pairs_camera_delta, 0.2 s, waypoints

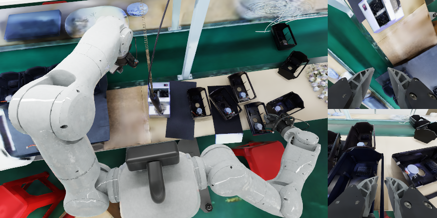R 607 42 955, -10 -48 87, 99 -13 5, 20. L -189 -198 762, -12 15 98, -47 86 -19, 33. Camera 965, 0 -32 -95

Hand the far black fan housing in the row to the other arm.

R: position x=+0 y=+0 z=+0 grip=+2 | L: position x=+0 y=+0 z=+0 rotation rx=-0.1 ry=+0.0 rz=+0.0 grip=+1
